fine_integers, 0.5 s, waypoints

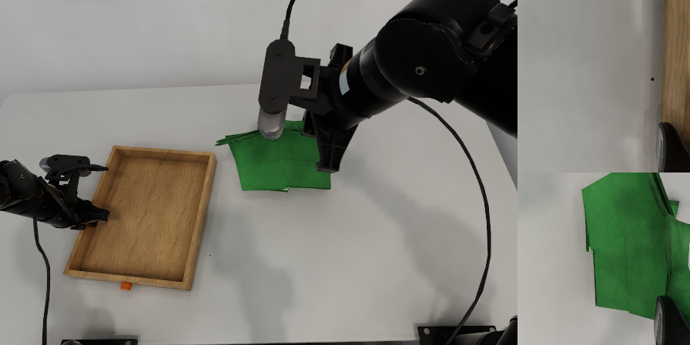R 281 -58 275, 36 23 -90, 93 -19 33, 12. L 262 359 29, 16 -2 -99, -14 -99 0, 8. Camera 17 6 621, 49 2 -87, -3 -100 -4
28119,-5764,27476,22817,19490,6678,1197,26235,35892,2888,31131,-2210,2547,806

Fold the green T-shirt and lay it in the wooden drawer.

30401,-6644,29866,22369,19097,7147,0,24170,35254,3491,31022,-3058,2530,0
